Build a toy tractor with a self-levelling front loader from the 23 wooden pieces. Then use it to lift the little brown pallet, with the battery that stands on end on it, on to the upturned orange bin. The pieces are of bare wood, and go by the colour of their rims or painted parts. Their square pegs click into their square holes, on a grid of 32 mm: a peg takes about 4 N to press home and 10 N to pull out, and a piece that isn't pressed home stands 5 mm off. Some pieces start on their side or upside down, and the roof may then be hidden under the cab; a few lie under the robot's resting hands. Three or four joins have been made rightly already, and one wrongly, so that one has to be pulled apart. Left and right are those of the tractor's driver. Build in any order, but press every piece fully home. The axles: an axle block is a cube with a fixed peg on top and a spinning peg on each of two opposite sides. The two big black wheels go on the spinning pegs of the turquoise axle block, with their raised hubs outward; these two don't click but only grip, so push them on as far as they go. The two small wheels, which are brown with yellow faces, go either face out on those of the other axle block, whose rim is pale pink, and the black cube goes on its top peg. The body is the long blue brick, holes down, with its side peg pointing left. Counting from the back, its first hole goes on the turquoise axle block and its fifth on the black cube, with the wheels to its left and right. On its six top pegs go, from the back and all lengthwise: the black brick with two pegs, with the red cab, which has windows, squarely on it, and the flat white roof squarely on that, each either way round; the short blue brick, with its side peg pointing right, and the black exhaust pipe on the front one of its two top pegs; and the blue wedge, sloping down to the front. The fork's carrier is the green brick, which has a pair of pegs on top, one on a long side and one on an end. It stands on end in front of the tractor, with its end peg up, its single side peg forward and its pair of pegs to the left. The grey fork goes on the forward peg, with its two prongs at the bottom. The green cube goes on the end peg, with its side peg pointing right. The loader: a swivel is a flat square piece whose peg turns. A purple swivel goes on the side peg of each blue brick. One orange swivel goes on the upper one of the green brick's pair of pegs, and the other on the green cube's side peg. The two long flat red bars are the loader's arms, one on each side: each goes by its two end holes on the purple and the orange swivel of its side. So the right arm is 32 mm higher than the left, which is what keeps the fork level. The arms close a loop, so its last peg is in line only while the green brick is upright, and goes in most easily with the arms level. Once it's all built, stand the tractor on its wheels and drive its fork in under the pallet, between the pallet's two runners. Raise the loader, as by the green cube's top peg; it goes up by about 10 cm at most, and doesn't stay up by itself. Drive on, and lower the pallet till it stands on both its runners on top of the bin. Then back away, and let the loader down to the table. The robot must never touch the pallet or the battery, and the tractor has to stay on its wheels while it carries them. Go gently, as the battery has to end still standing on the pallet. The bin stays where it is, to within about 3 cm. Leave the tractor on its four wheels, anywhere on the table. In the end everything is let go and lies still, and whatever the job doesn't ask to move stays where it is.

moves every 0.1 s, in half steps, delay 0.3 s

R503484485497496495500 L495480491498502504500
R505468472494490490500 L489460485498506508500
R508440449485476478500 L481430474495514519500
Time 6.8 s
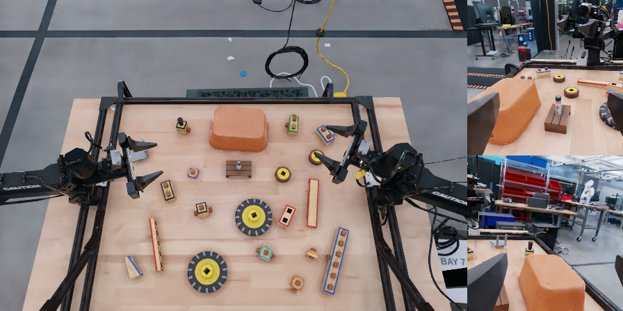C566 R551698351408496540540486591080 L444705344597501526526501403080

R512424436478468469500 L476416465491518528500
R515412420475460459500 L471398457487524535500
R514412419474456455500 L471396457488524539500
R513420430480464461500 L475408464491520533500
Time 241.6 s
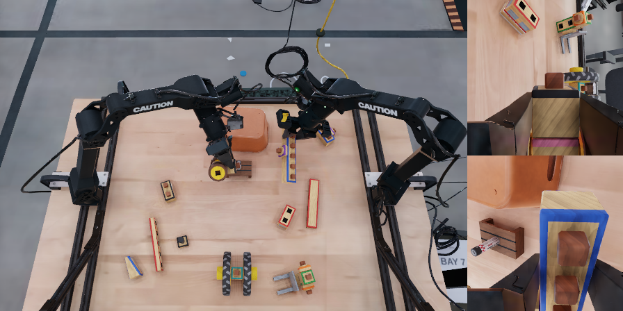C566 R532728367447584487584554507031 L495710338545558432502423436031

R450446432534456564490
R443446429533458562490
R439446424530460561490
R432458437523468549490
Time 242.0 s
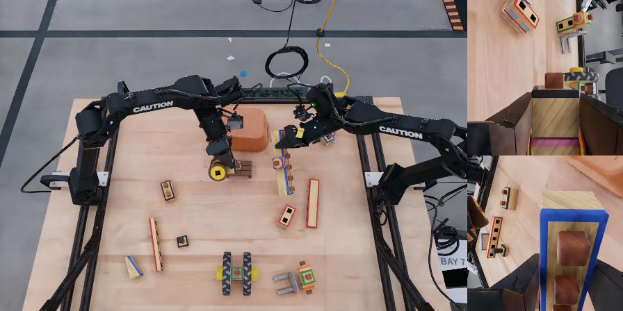C566 R523715353420557481546578542031 L495710338545558432502423436031

R429474453517476534490
R441490476509488516490
R455498489503496505490
R477500499
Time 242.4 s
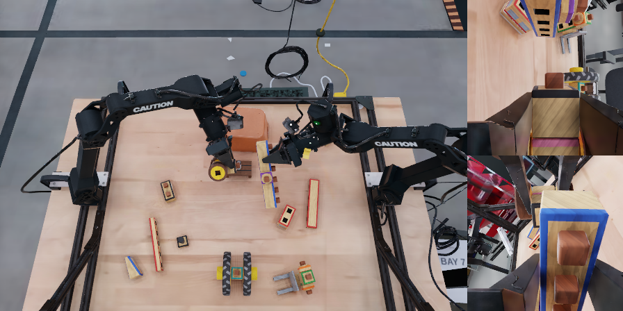C566 R511705338410529467502578563031 L495710338545558432502423436031

R491500500
hold
hold
hold
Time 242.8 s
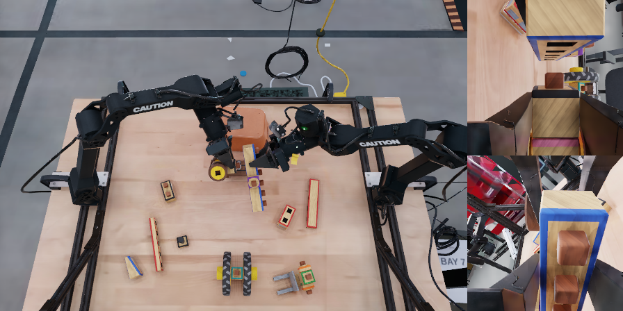C566 R503704335410526465497576565031 L495710338545558432502423436031

R496504498
R491506496502502499490
R486504496
R486502496
R488502500
R490500499
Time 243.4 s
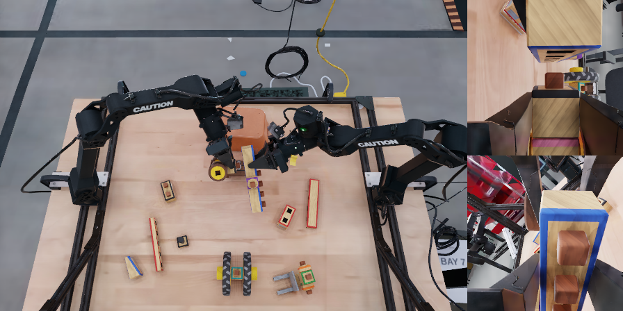C566 R502705335410526465497576565031 L495710338545558432502423436031

R490502499
R490500499
R493500499 L500498500
R493500499
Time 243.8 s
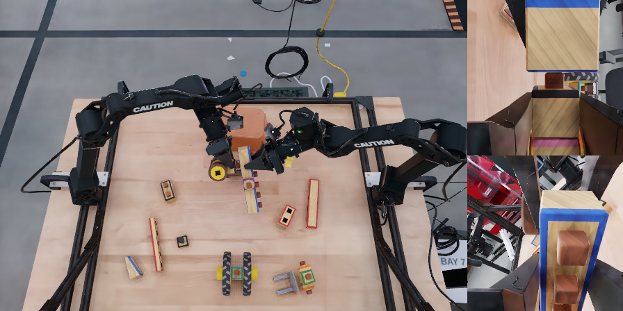C566 R500706335410526466497576565031 L495710338545558432502423436031

R493500499 L503498501501500497490
R493500499
R493500499
R493500499
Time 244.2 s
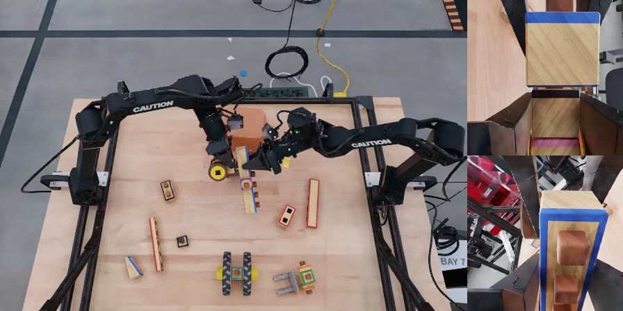C566 R498706334410526466497576566031 L495710339545558432502423436031

R493500499 L503496501
R495500498 L503498501
R497500499 L503498501
R497498499 L503498501501500497490
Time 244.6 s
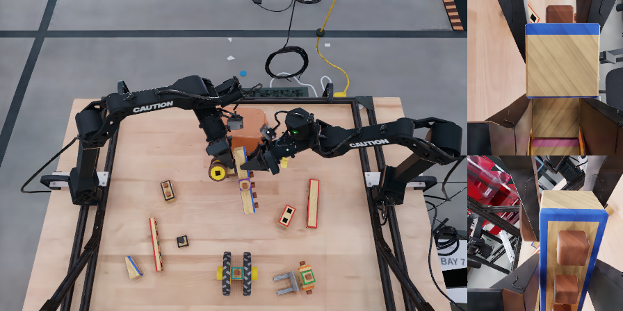C566 R497706334410526466497576565031 L495710338545558432502423436031

hold
hold
hold
hold
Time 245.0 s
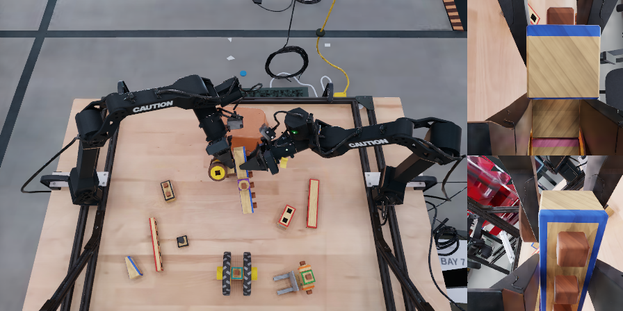C566 R497706334410526466497576565031 L495710338545558432503423436031

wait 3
R500500500 L500502500
R503502501 L497502499499500503490
hold
R503500501 L499500498
hold
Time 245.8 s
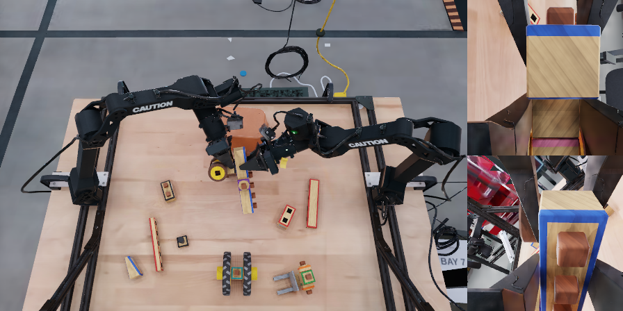C566 R497706334410527466497576565031 L495710338545558432503423436031

hold
hold
hold
R503502501
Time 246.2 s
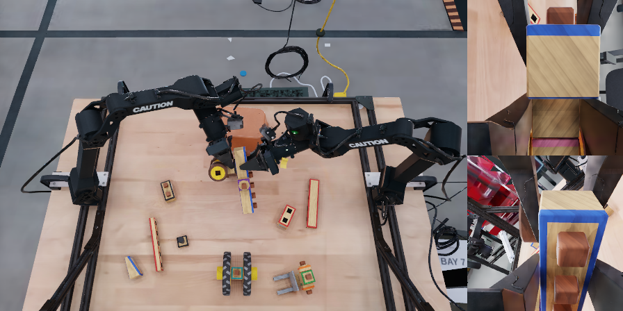C566 R497706334410526466497576565031 L495710338545558432503423436031

R503502501
hold
hold
hold
hold
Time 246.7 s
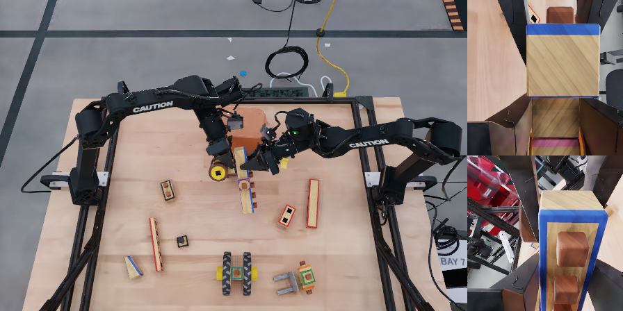C566 R497706334410526466497576565031 L496710339545558432503423436031

hold
L501500502500500500515
L503498501501500497515
L504498502501500497514
hold
R494504494493502492490 L491486517
R490514487485504481490 L481472531
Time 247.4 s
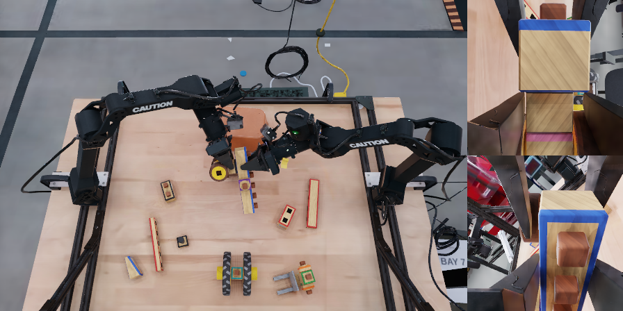C566 R497707334410527466498576565031 L495710338545558432502423436044

R489522481473510460490 L456452548507504501500
R490528478467514445490 L434438554512508500500
R492522474462518437490 L412454499522516502500
R494516469461518435490 L397474444531524503500
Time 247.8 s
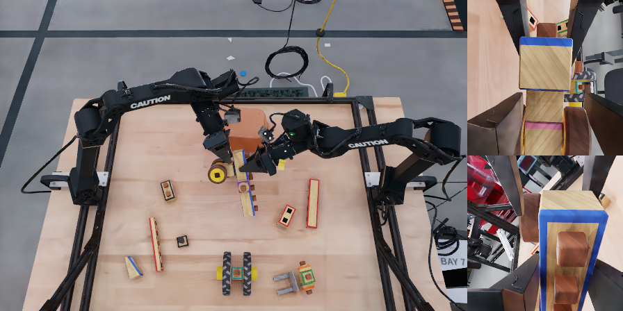C566 R496708333412533466506580560031 L493706342546558432502423436045

R496516472465522430490 L414494397539530501500
R497520474470524427490 L430500384540530498500
R499522473478528425490 L448504371543532491500
R498522471484528424490 L460504369544532489500
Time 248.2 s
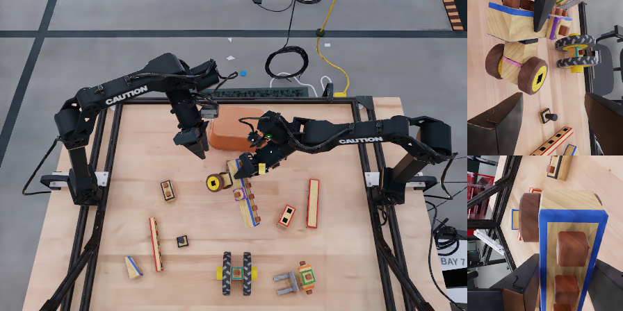C566 R494715329428560464549580535031 L476697339536569437493435425045

R498522469493530426490 L474506365544532484500
R503522469497530426490 L487508363543530483500
R504522466501526437490 L507518363539528480500
R504522463505520449490 L525526366537526477500
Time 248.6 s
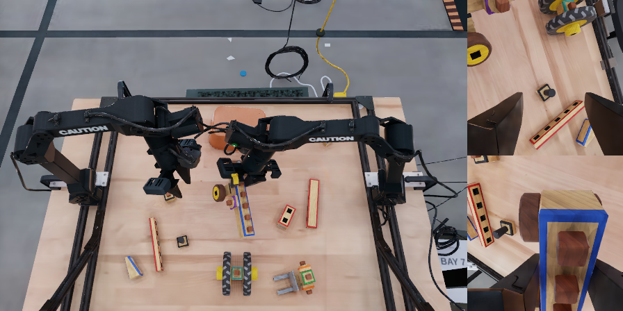C566 R494722324461585465588546513031 L466696314528584453471461413045

R500522463504510475490 L554540384532522475500
R499522466502504492490 L575550398526520474500
R498514480 L583552432519514480500
R499502494 L580550455515512482500
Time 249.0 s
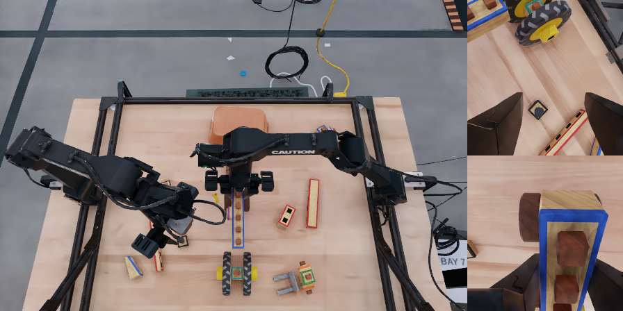C566 R496728317492595471600507498031 L468699287533590471449491414045

L564538480509508488500
L549530489507504492500
L527512494
L510504497
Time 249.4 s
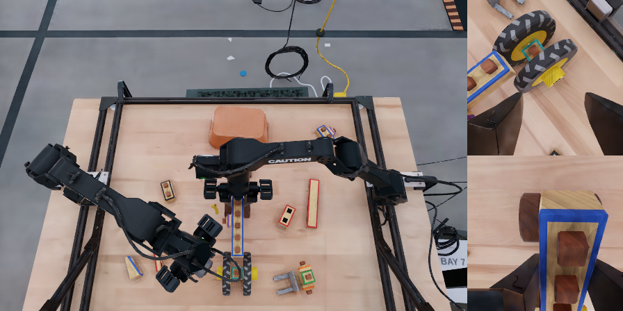C566 R495731314494596472600506497031 L483709274542588478441509420045

hold
hold
hold
R500502479499500498490
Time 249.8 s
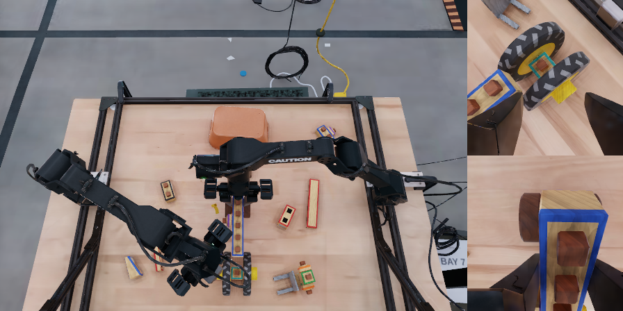C566 R495731314494596472600506497031 L488712273544587479440512421045

R499504462
R500504447496500498490
R500506443
R498508453
R497510463
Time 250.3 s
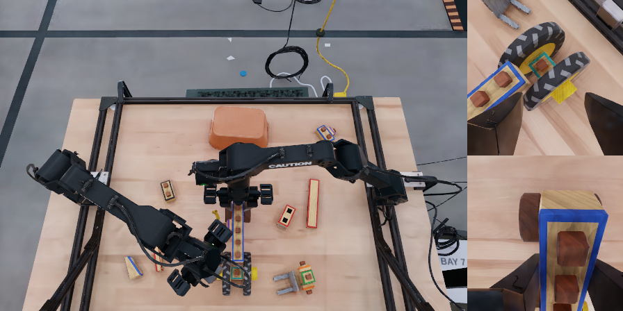C566 R495731309494596471600505497031 L488712273544587480440512421045

R498508480
R499504494
hold
hold
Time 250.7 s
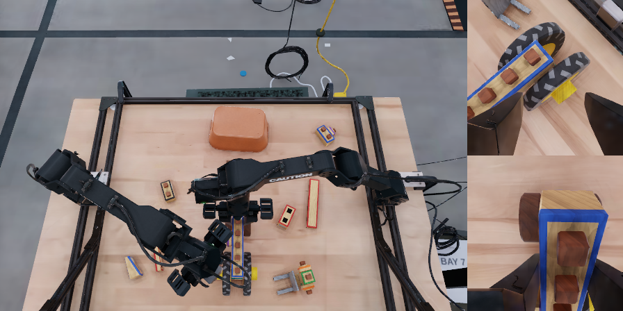C566 R495732300495595470600504497031 L488712273544587479440512421045

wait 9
R502502499497502499490
hold
R501506502
R500504500
R502506499
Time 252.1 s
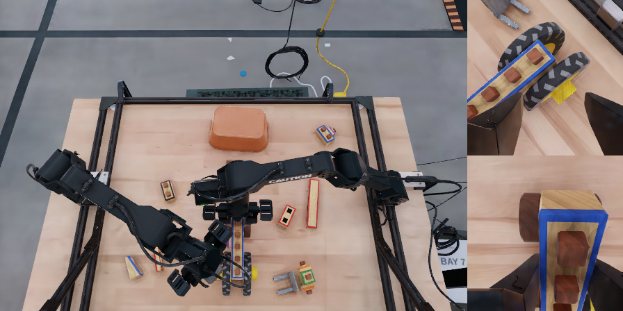C566 R495733300495595470600504497031 L488712273544587480440512421046

R502506499
R502506499
R500506500
R501508502
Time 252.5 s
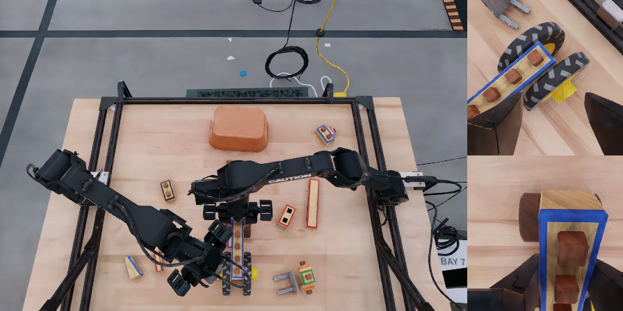C566 R495734300495595470600504496031 L488712273544587480440512421046

R503508501
R500506500
R500504500
hold
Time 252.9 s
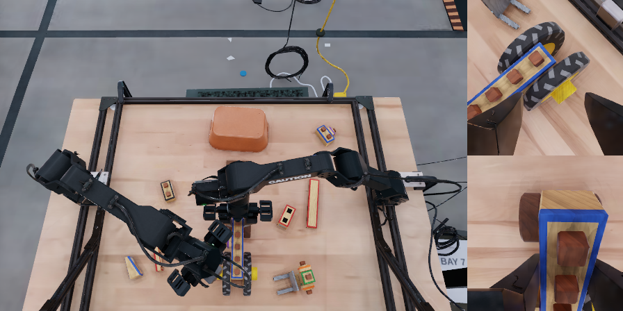C566 R495735300495595470600504496031 L488712273544587480440512421046

hold
hold
hold
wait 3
R500502500497500502490
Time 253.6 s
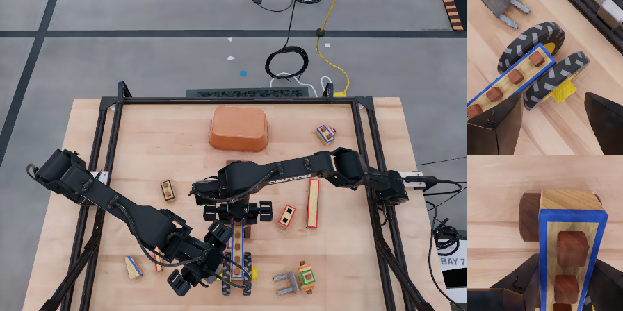C566 R495736300495595469600504496031 L488712273544587480440512421046

R501504502494500501490
R501504502493500499490
R500504500493500499490
hold
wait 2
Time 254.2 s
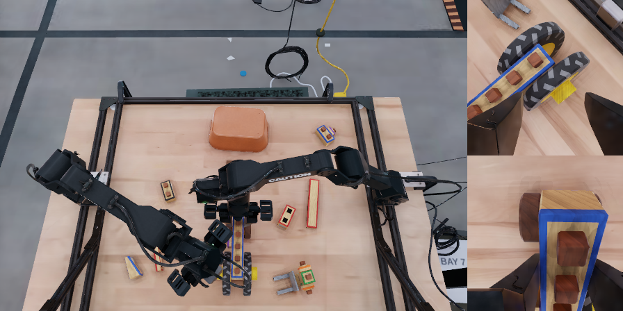C566 R496737300495594466600504495031 L488712273544587480440512421046

hold
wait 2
R500500500500500500523 L523502496508500498460
R500500500500500500523 L545502491515500494460
R500500500500500500521 L562516488526500490467
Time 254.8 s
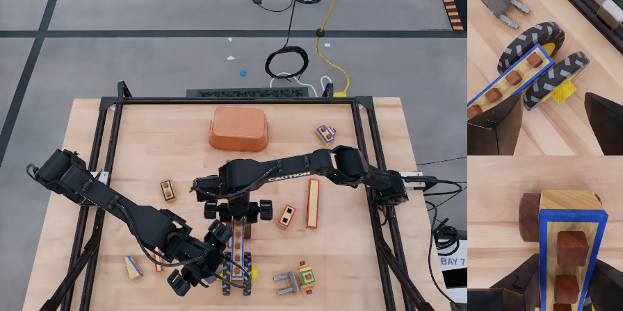C566 R496737300495593465600504495031 L488712273544587480440512421046

R500500500500500500505 L572530489532500487487
R501480506 L546540492521500493500
R503458514 L517542497507500496500
R512436525498484508500 L500526500
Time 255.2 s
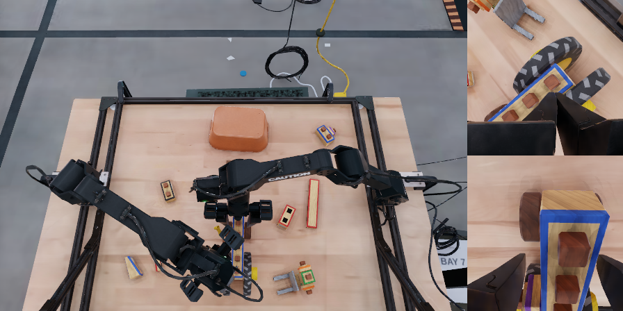C566 R496737300495593465600504495053 L497714271548587490440525424000

R522428536498468513500 L500510500
R536450535499444526500
R548478532501430534500
R554498527502422536500
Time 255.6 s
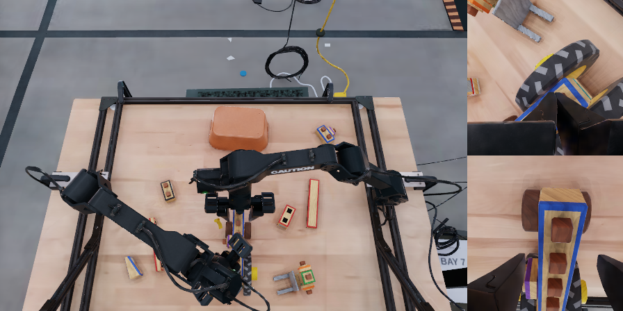C566 R497728303494593463600507502053 L501721270551586496440531426000

R547502522503422537500
R546504520503424537500
R544508517504422539500
R541510516507424540500
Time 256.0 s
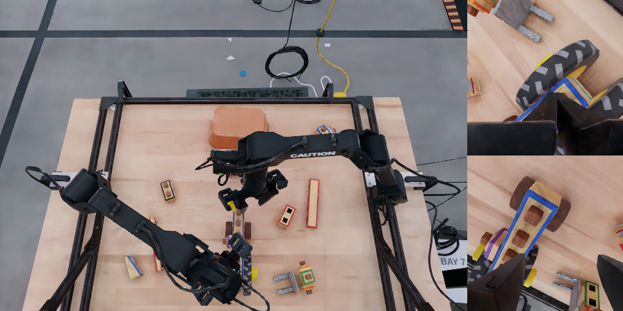C566 R505722308493591459584528547053 L501720270551586496441531426000

R541510516507424540500
R539510517508426542500
R541512516509426541500
R541516516511426540500
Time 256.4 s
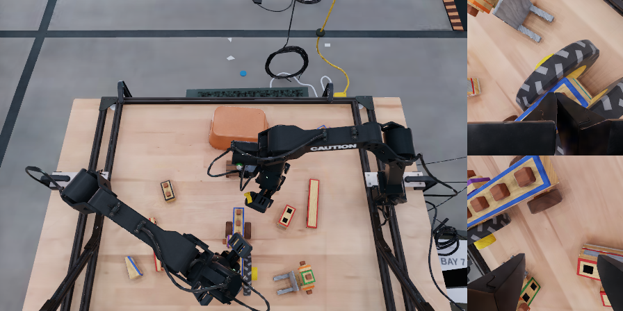C566 R515722310491589456538544581053 L501720270551586496441531426000

R541516516512426541500
R542520513512426541500
R545522514513428543500
R546526513515428542500
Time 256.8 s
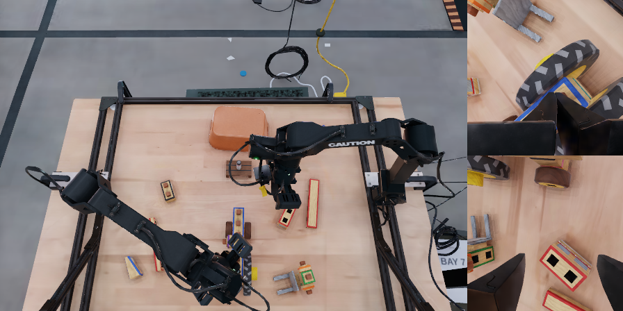C566 R524724312489588455480543588053 L501720270551586496440531426000

R547532510515430542500
R537538504513440536500
R530544497512450530500
R511540491508472518500
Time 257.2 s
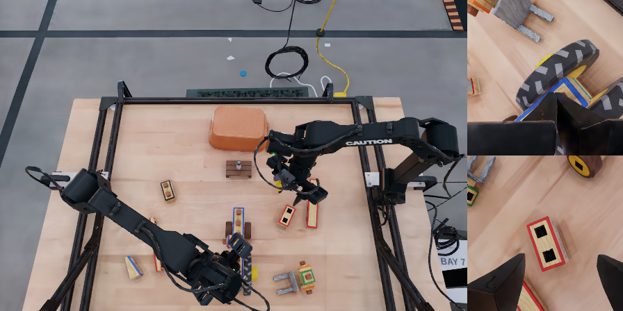C566 R535728314485588455430523568053 L501720270551586496440531426000

R498536485503486510500
R494520490
R498508497
hold
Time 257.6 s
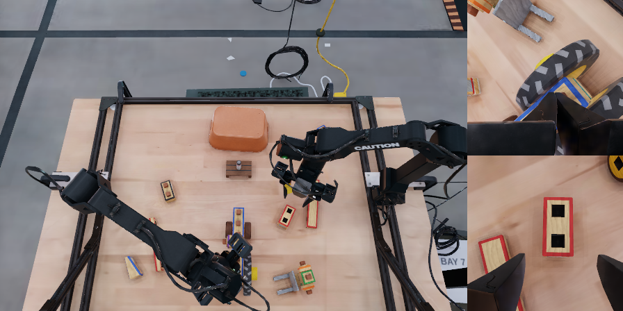C566 R541736314482588456410504544053 L501720270551586496441531426000

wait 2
L497506499
L497514499
L497514499501500502500
L497512499
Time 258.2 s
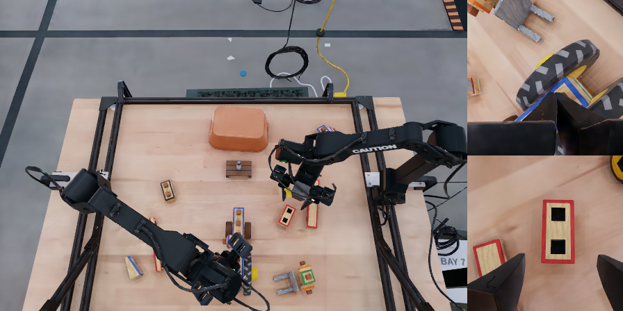C566 R540738313482588455410504544053 L501720270551586496441531426000

L500510500
L500512500
L498512501
L498512501502500503500
